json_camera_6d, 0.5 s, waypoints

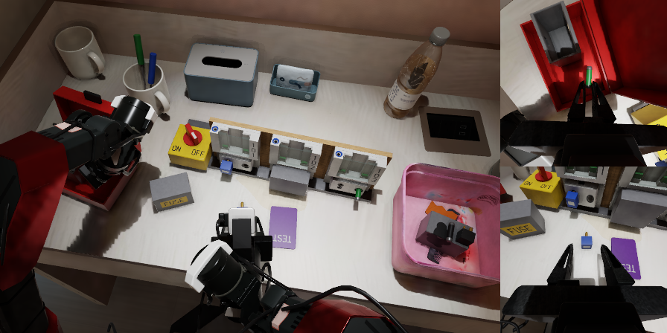R -13 106 697, -2 -53 85, 100 -2 2, 45. L -286 -2 751, -40 11 91, 68 -63 38, 9. Camera 692, 0 -51 -86
{"right": {"position": [-0.013, 0.106, 0.697], "rotation": [-0.007, -0.851, -0.525, 1.000, -0.018, 0.015], "gripper": 0.045}, "left": {"position": [-0.286, -0.002, 0.751], "rotation": [-0.618, -0.766, -0.176, 0.677, -0.633, 0.376], "gripper": 0.009}}

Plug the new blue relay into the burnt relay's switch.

{"right": {"position": [-0.015, 0.105, 0.696], "rotation": [0.000, -0.847, -0.531, 1.000, -0.013, 0.021], "gripper": 0.046}, "left": {"position": [-0.286, -0.008, 0.743], "rotation": [-0.620, -0.764, -0.179, 0.676, -0.636, 0.372], "gripper": 0.000}}
